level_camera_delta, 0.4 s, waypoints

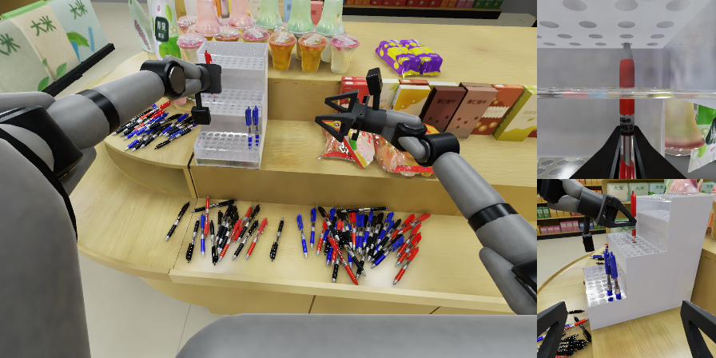R 136 338 558, -92 0 38, 38 1 92, 89. L -158 325 695, 7 41 91, -100 0 8, 9. Base. Camera 661, 0 72 70, 100 0 0

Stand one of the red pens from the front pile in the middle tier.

R500500500 L500504500500500500491 B500500500
